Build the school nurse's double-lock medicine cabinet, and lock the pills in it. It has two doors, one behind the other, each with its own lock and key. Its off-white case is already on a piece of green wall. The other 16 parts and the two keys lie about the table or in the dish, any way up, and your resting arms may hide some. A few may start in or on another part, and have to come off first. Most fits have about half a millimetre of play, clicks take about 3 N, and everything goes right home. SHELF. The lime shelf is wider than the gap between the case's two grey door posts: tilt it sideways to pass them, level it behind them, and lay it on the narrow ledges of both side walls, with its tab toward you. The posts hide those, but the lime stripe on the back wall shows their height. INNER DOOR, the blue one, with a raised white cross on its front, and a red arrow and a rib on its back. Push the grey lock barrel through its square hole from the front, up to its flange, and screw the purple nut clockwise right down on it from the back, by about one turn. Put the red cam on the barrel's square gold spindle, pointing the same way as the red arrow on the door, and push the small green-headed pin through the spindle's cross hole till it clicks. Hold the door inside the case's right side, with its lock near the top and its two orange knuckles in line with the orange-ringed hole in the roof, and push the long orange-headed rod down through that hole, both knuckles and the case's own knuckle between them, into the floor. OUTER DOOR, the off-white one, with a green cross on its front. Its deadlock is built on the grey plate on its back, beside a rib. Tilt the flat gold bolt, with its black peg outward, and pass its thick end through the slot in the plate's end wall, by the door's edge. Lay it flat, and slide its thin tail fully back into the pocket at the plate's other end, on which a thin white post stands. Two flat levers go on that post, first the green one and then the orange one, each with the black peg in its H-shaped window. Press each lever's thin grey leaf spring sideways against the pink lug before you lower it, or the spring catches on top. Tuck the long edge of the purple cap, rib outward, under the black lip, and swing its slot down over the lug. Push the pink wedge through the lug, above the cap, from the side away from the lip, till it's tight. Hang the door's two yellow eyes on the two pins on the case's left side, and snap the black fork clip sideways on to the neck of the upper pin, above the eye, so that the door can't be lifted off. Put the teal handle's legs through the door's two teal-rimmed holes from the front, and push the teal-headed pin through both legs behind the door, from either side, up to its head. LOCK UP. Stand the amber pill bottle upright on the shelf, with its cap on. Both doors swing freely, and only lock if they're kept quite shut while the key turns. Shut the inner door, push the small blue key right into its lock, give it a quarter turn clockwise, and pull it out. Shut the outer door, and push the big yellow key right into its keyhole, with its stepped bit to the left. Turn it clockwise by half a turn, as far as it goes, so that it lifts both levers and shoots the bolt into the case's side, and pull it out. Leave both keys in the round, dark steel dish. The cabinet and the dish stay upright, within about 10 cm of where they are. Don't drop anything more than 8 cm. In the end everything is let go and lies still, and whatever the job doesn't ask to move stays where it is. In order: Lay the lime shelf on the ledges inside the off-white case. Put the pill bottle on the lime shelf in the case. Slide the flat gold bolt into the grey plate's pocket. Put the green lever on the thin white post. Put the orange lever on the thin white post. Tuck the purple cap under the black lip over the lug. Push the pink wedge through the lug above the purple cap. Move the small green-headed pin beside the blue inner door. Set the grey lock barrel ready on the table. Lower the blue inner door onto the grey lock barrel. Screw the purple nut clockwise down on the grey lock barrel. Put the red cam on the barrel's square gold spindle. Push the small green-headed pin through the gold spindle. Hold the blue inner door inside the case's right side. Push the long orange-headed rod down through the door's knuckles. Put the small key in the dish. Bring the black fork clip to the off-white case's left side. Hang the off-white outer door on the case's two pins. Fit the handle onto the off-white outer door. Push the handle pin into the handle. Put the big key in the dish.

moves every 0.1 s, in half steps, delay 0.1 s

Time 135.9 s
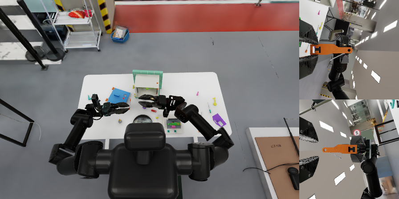C560 R481736383401485502502474404029e594740310 L466753378599489502499471404022e385741293

L497492505
L497492505
L498492502
L498494502
L498496502
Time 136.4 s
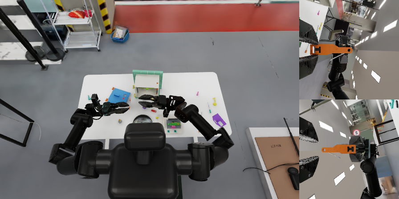C560 R481737383401486502502473404029e594740311 L466752379599489502499472404022e385741294

hold
hold
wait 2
R480496501
R464492499
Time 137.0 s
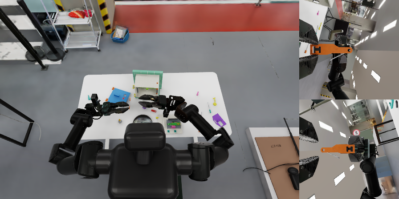C560 R481737384401486502502473404029e594740311 L466752379599489502499472404022e385741294

R463490497
R469492496
R474492500
R476492499502500500500
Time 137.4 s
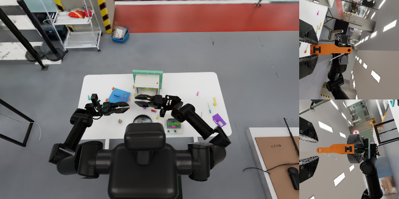C560 R474736384401486502502473404029e591742313 L466752379599489502499472404022e385741294

R480494499
R481494497
R484494498
R484494498
